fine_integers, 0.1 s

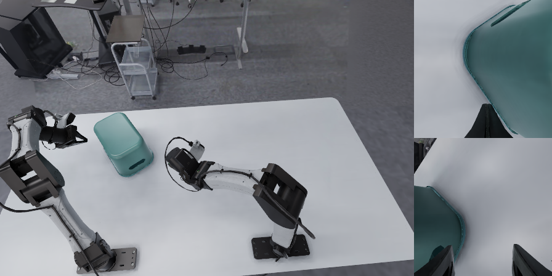R 331 44 120, 69 32 -64, -28 -71 -65, 49. L 451 449 128, 34 -43 -84, 3 -88 47, 0. Camera -93 -49 889, 56 -3 -83, -7 -100 -1
33095,4374,12014,-23270,7024,-8465,4865,45131,44904,12808,26229,1499,4453,0

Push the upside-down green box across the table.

32963,7883,11629,-22032,7837,-8123,4831,46978,45632,11967,25582,1435,5066,0
